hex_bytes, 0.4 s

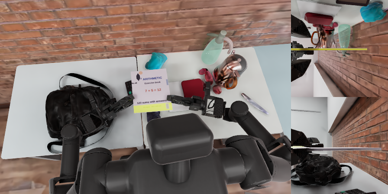R 121 892 324, -98 0 21, 0 100 0, 5. L -68 894 323, 84 1 54, 0 -100 0, 46. Camera 1102, 0 94 35, 100 0 0

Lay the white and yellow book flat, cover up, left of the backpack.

800800800800800800FFF8048018B2800800800962
